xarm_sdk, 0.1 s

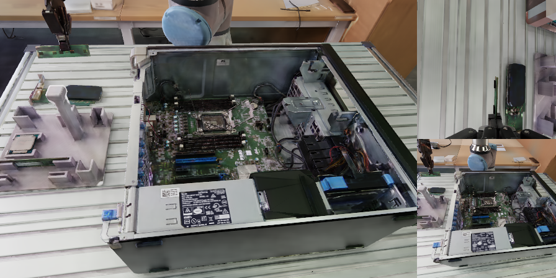R 72 -405 84, 51 3 -86, 86 1 51, 2. Camera 741 -125 493, -62 13 -78, 12 99 7
arm.set_servo_cartesian([71.9, -404.5, 83.9, 149.3, -1.3, 91.3])
arm.set_gripper_position(23)

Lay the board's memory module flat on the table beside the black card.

arm.set_servo_cartesian([46.8, -409.4, 41.9, 144.9, -0.2, 90.2])
arm.set_gripper_position(0)
